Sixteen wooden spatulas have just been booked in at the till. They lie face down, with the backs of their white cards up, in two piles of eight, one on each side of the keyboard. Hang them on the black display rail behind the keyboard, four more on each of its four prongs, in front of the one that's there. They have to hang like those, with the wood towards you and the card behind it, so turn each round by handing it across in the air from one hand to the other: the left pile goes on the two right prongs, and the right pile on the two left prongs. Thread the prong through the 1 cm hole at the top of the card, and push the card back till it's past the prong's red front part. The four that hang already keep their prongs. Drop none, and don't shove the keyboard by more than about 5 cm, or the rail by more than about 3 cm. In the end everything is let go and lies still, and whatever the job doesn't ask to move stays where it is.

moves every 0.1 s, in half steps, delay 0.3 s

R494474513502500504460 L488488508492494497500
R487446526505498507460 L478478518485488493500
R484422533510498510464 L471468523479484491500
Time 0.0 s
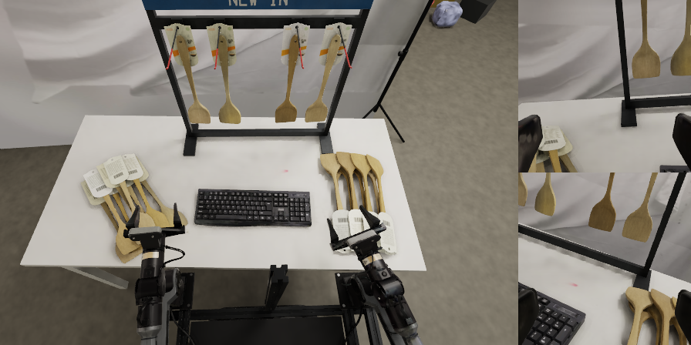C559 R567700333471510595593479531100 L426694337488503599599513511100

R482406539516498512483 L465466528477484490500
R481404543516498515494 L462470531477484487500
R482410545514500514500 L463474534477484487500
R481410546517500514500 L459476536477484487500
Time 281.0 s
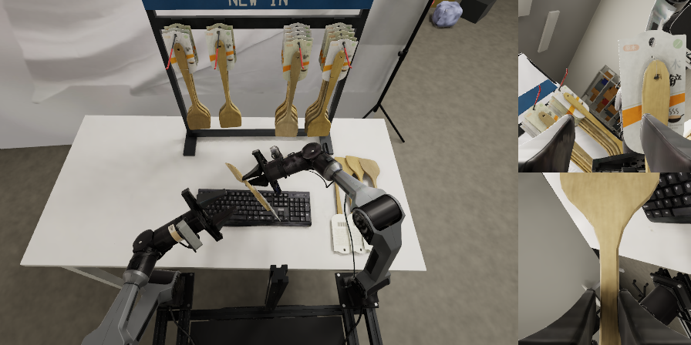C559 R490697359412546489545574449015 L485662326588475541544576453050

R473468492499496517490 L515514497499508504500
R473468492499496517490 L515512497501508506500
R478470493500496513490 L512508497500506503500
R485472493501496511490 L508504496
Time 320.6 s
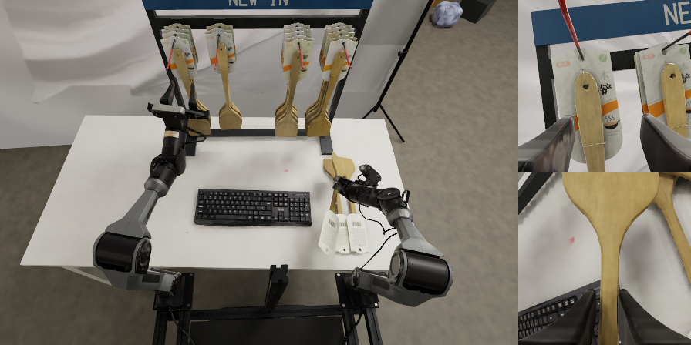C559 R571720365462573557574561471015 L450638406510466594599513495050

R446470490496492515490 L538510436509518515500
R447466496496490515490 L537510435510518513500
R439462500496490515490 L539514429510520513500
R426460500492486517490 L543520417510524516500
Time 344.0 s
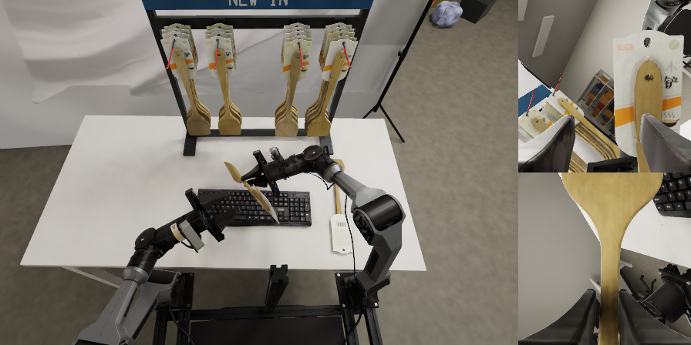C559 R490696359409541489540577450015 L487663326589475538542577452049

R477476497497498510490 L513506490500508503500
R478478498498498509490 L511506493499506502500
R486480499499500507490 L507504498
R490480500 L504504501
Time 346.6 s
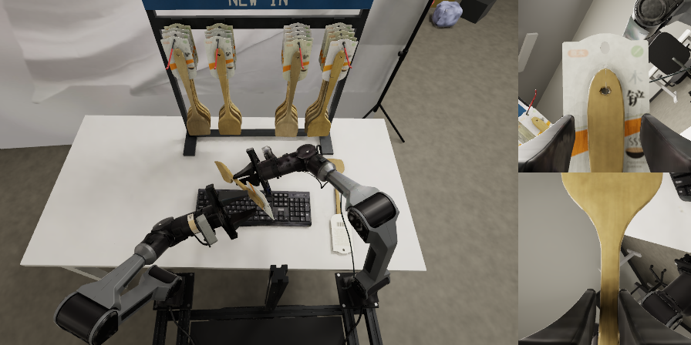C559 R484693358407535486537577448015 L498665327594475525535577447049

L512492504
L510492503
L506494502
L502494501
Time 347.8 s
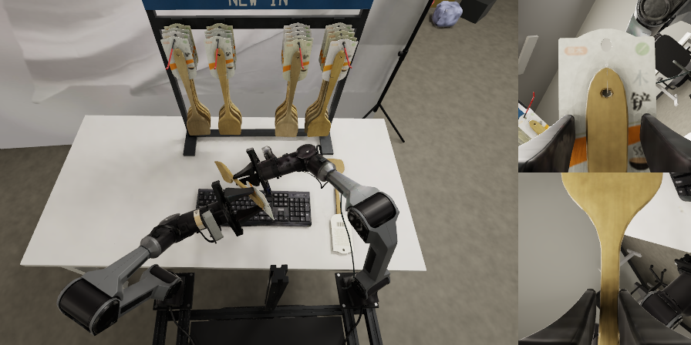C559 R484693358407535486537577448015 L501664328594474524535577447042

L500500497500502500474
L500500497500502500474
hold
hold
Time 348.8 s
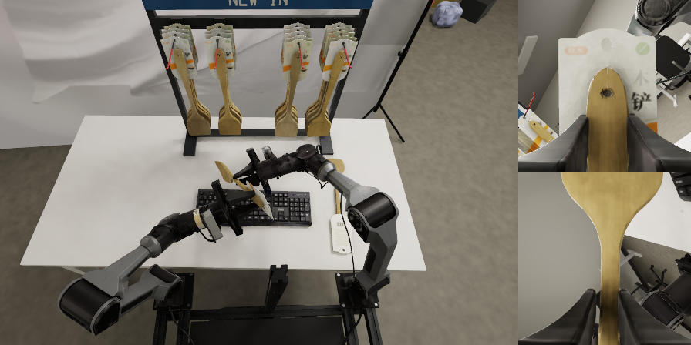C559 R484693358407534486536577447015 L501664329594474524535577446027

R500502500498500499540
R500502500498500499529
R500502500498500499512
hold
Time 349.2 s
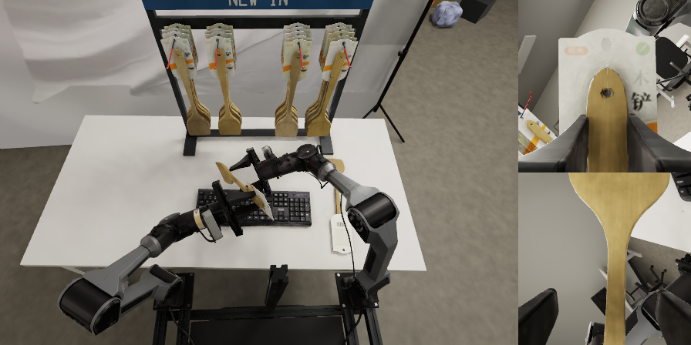C559 R484692358407534486536577448079 L501664328594475523534576445027

hold
hold
hold
hold
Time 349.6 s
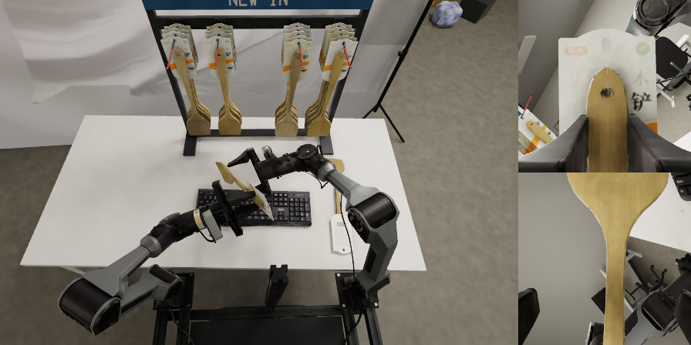C559 R484692358407534486536577448099 L501664328594475523534577445027

hold
R530508501507498491500 L484490513498490493490
R560514499514498483500 L470482525494484488490
R568514498515498481500 L466480527493482487490
R577520490517498478500 L460474540491476483490
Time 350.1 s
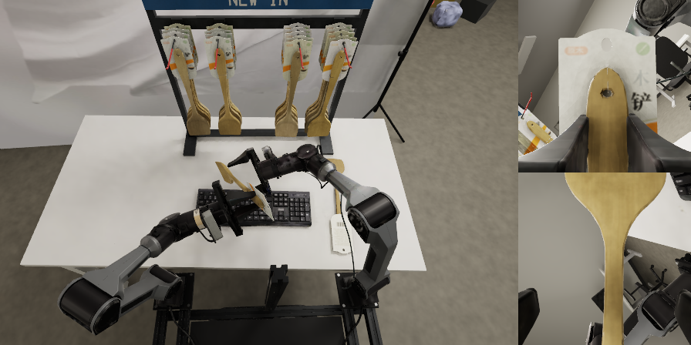C559 R484693358407535486537577448099 L501664328594475523534577446027

R581526482518496474500 L458470553489472478490
R566524481516496477500 L463476550489476481490
R570524479517496475500 L458476556489474481490
R576526476520496472500 L455476564488472480490
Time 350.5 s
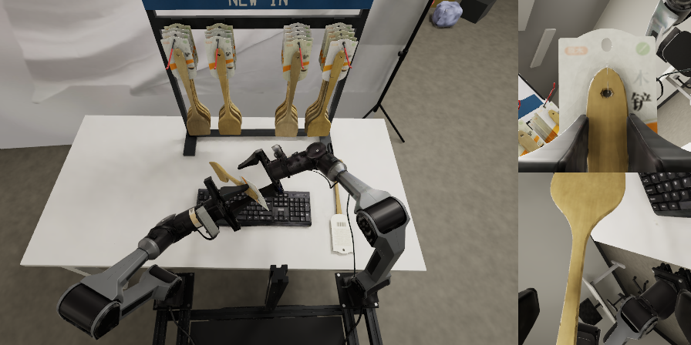C559 R494694358412546489545577455099 L497660333589468533545572447027

R567522480516496477500 L461480556488476483490
R570522479517496475500 L457478560487474482490
R576524479518498474500 L452474567488472480490
R567522480516498477500 L458478559488476483490
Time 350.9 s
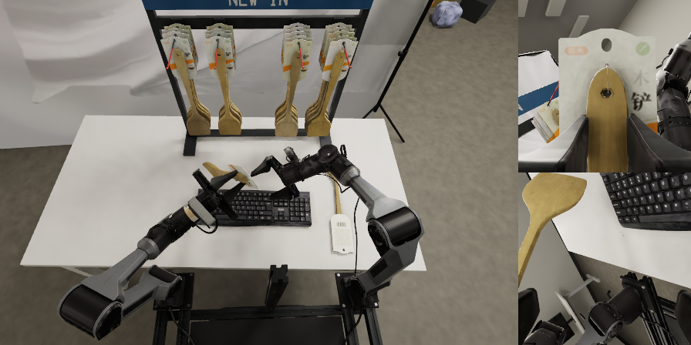C559 R506697354419558492557574464099 L490656342579460546560563451027

R570522479517498475500 L454476561488476480490
R577522480520498472500 L451474565486474479490
R568520482517498475500 L455478556488478483490
R572520483518498474500 L453474559488476480490
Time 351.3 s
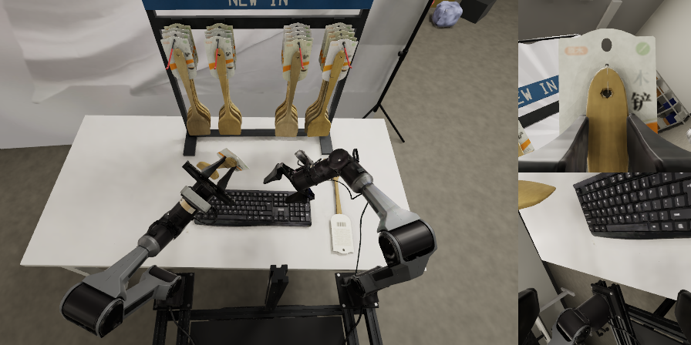C559 R516699351427569497567569471099 L484652350567455559573553456027

R579520481518500471500 L450472563486476479490
R569518484516500477500 L458476553487478482490
R575516483517500475500 L454476555487476482490
R581516482517500472500 L448474559485474480490
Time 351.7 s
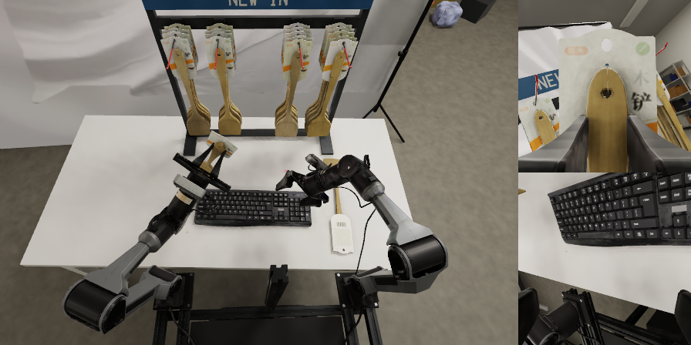C559 R526701348436577503575563478099 L477648358556453568582543462027

R569514484516498474500 L456478552488478483490
R572516483517498472500 L453478552487478482490
R579516481518498471500 L449476554485476480490
R569514484514498476500 L455480546485480483490
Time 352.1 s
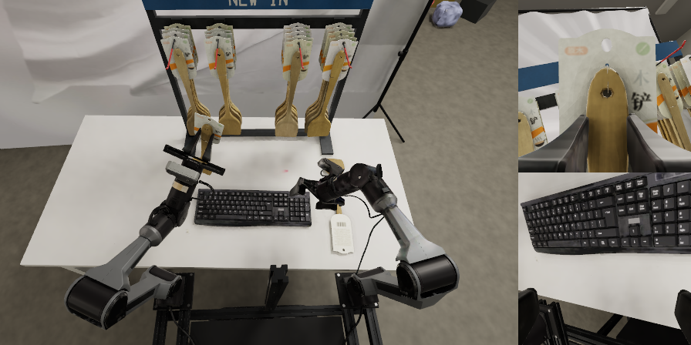C559 R538702345447584511583554484099 L469644367540452578591531473027

R572512483516498474500 L451480548484480482490
R578512483515498471500 L446478552482478481490
R568510485513498474500 L452480544485480483490
R574510484514496473500 L448478546484482482490
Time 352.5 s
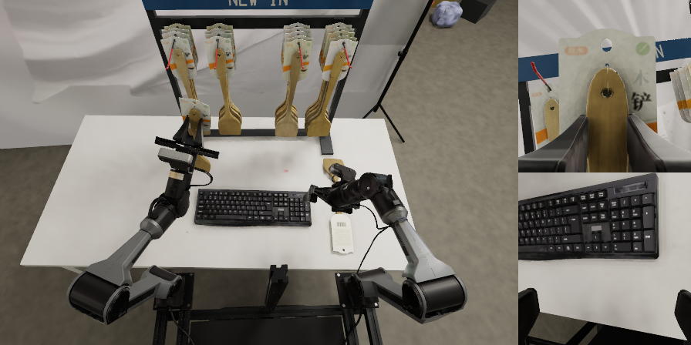C559 R550703342461590519590541490099 L460639376522454586597518484027

R581510482516496470500 L445476550485482480490
R569510484513496474500 L456480542487486484490
R569508484512498472500 L473490534490490490490
R566506484511498473500 L486498527494496495490
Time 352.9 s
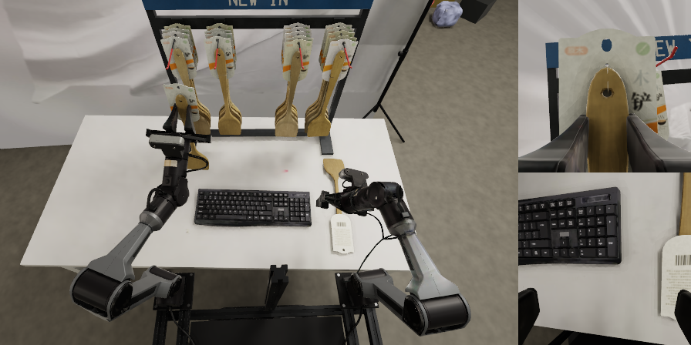C559 R562704340473592527595529494099 L452635384507460591600507495027

R565506483511498473500 L491498524
R546506488508498481500 L496498515
R537506489507498485500 L498496512500500500490
R534504489506498487500 L503496510
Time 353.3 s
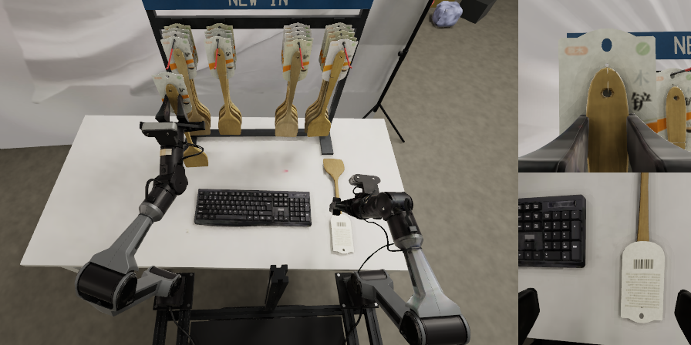C559 R572704337486593534599516497099 L446634389499464593600501502027

R536504490506500487500 L501496508
R532502492506500487500 L499494507
R526504493504500488500 L501490506502500501490
R522504495505498491500 L502490504
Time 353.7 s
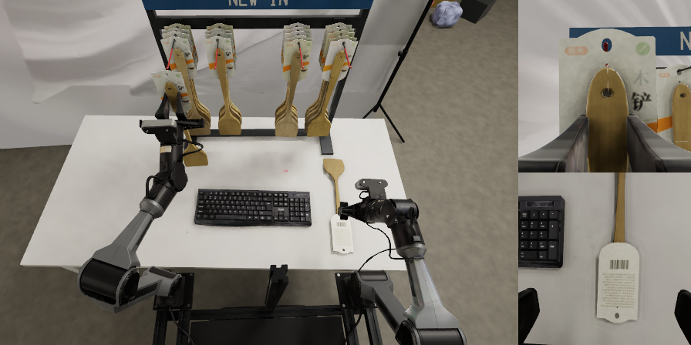C559 R578703335493592538600508498099 L446635392498465594600500503027

R522504495505500491500 L502490504
R522504495505500491500 L502492504
R520504498503500492500 L501494506
R513504500502500494500 L500494503
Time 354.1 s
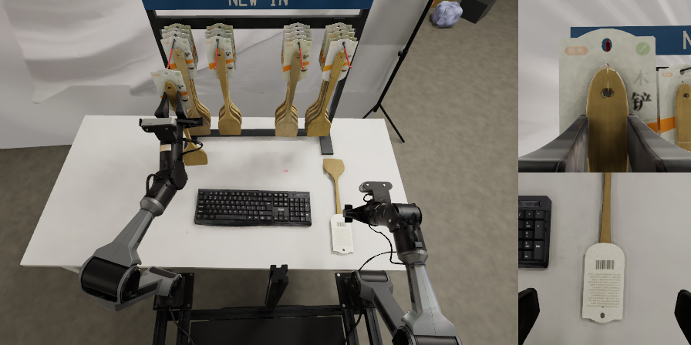C559 R582703334498591541600503498099 L445634393497465594600500503027

R509504502 L502494501
R506504502 L504494501
R503504502 L504494501
R503504502 L504496501
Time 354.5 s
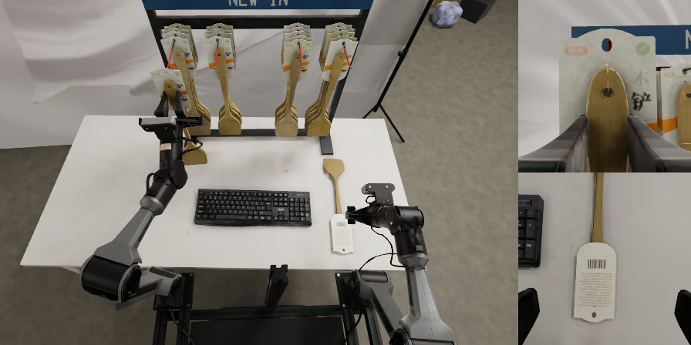C559 R584703333501591541600500498099 L445634393497465594600500504027

R503504502
R503504502
R502502504
hold
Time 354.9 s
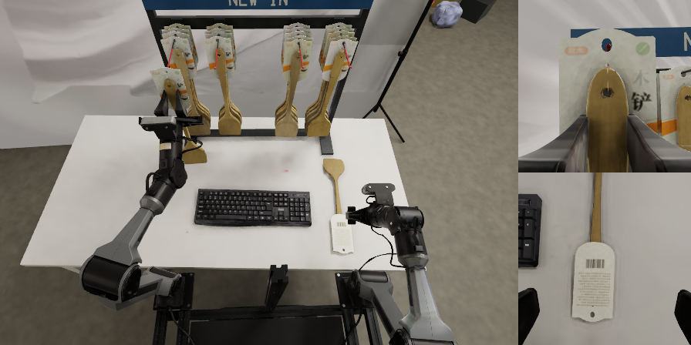C559 R584703333501591541600500498099 L445634393497464593600501503027

hold
hold
hold
hold
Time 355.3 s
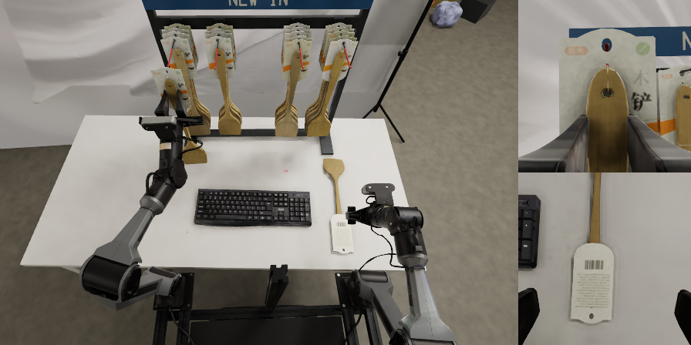C559 R585703334502591542600499498099 L445634393498464593600501503027

R497514526500500500460 L499500502
R495528552503500500460 L499500504
R493536573503500500460 L499500507500498500490
R495530555500500500477 L501500506
R494532556500502500490
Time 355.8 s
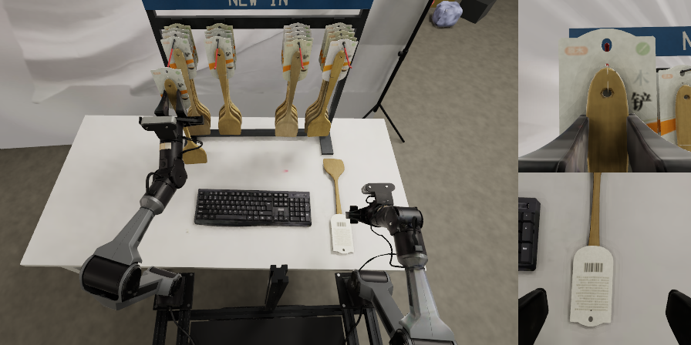C559 R585704335502590543600499498076 L445634393498464593600501503027

R491536562 L499500502
R491544575502502501500 L498500503
R493532553
R493534553
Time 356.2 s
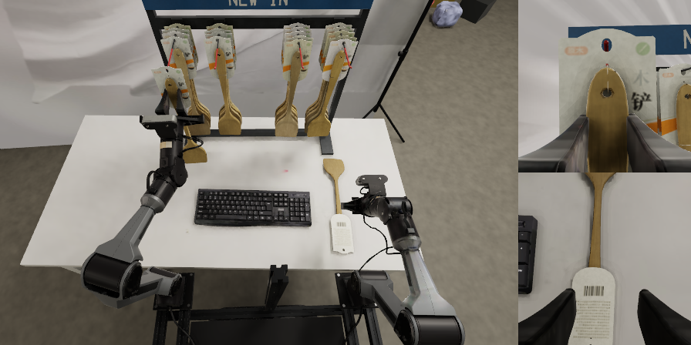C559 R584709345502589545600498498044 L445634394498465594600501503027

R493540561 L498498503
R491550572 L498500503
R493532553
R494532556504502501500 L498500503
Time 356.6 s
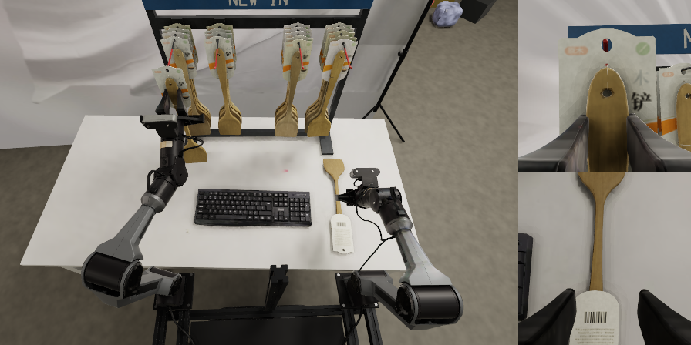C559 R583715355502590544600498498044 L446634395498465594600501503027

R491538562 L496500505500498500490
R490550574 L498500506
R492534555 L498502503
R494540549506500499500 L496502505
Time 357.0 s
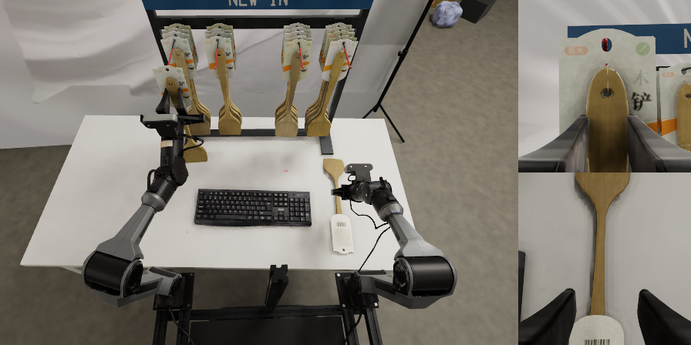C559 R582723363503590544600498497044 L446634395498465594600501503027

R494552549 L496502505498498499490
R493564553 L495502506
R493548538 L495500503
R494546526 L497502508
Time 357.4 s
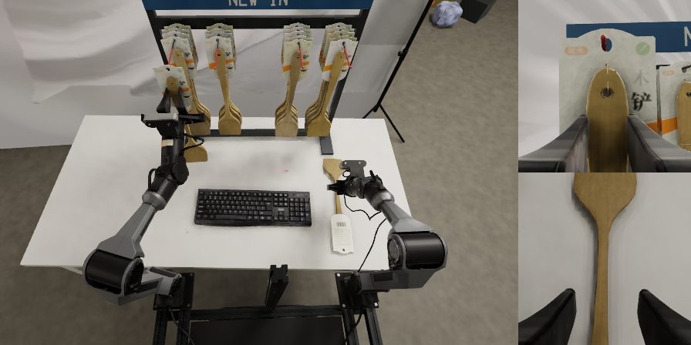C559 R581730371503589545600498497044 L446634396498465594600501503027

R495544522 L497504508
R498546519 L497506508497498500490
R497544513 L497504508
R498540506 L496502505
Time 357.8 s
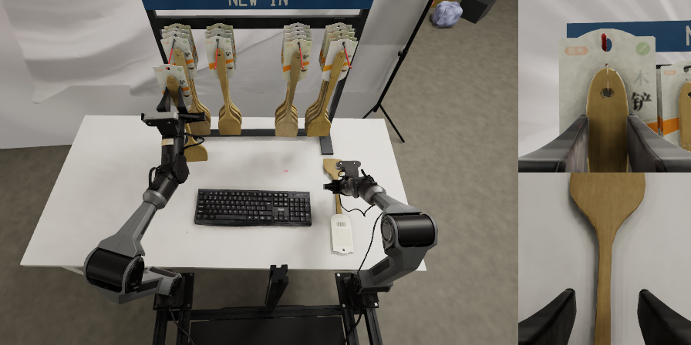C559 R581739376503589546600498497044 L446635397497465594600501503027

R498530503 L496502505
R498526499 L497504508
R498524499 L497502510
R498526499 L497502510
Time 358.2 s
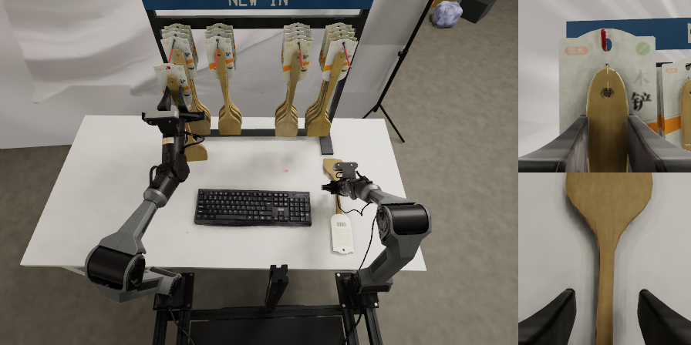C559 R581745379503588547600498497044 L446635398497466594600502504027

R498528499 L498502512
R500528497 L500502510
R498524496 L498502509
R498518496 L499500504
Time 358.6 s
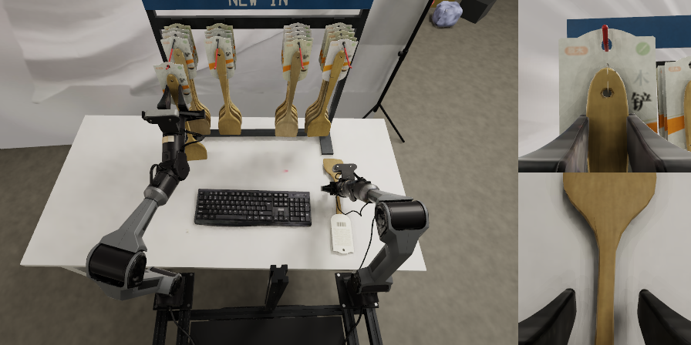C559 R581747379503588547600498497044 L445635400496466594600502505027

R500512497
R500510497
R498508496
R498508496
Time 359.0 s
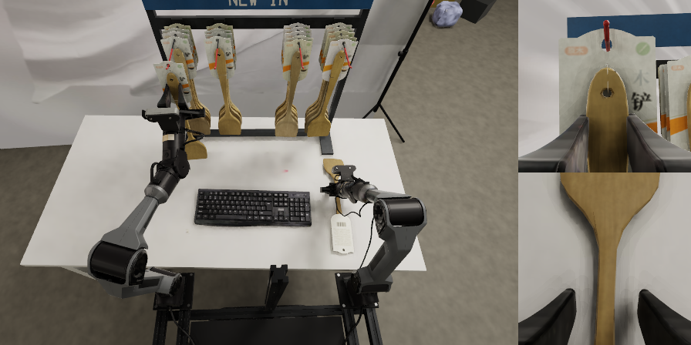C559 R581750379503588547600498497044 L445635401496466594600502505027

R498508496
R500506497
hold
hold
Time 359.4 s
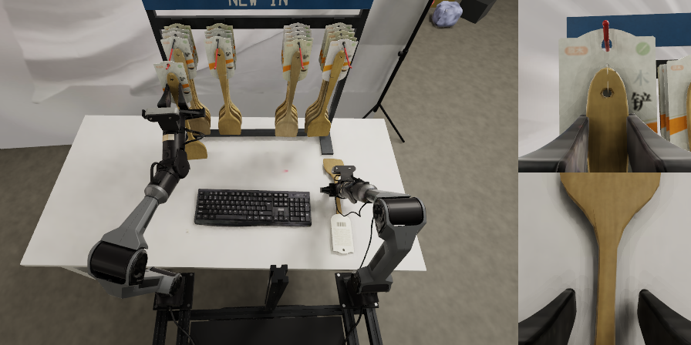C559 R581750379503588547600498497044 L445635401496467594600502505027

hold
hold
R500500500500500500460 L501500531503500500490
R500500500500500500460 L500498561506502499490
R500500500500500500470 L500500567507504501490
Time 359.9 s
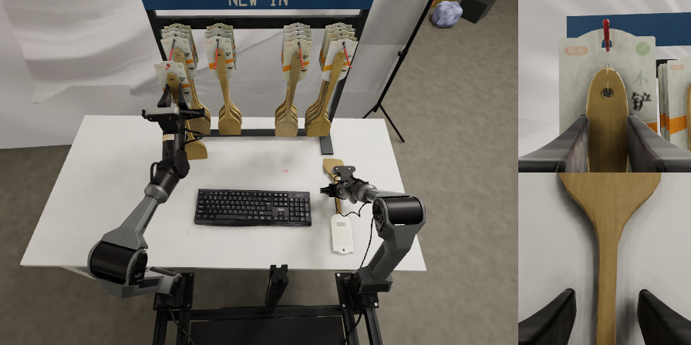C559 R581751379503589546600498497044 L445635401496467594600501505027

R500500500500500500486 L501498570507504501490
R500500500500500500486 L501498575507504501490
R500500500500500500486 L499498568507504501490
R502492501 L500500558
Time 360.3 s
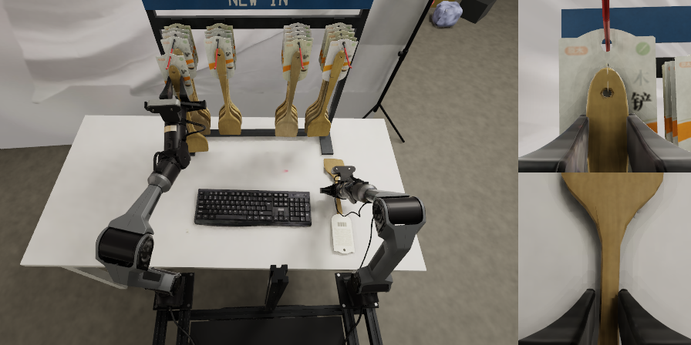C559 R581751379503589546600498497015 L445636410497465594600501503027

R502486501501502498490 L500500551
R495458493502506501490 L501500534501500498524
R488432486502510504490 L502502517500500500524
R487424484503510505490 L502502504500500500519
